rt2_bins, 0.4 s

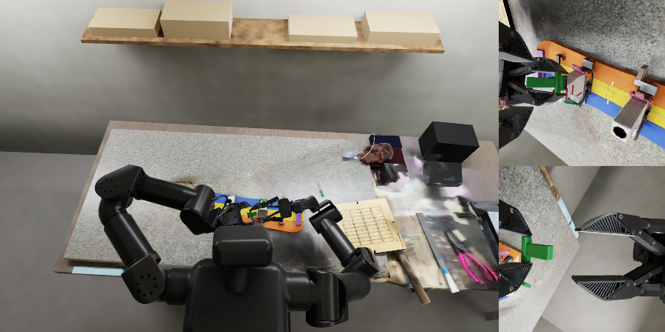R 349 -30 160, -18 97 -16, 87 24 44, 32. L 318 -18 230, 46 -45 -76, 88 30 36, 56. Camera -151 -37 1344, 53 2 -85, 5 -100 0

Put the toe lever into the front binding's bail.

0 128 128 128 128 128 128 255 129 125 124 128 126 129 158
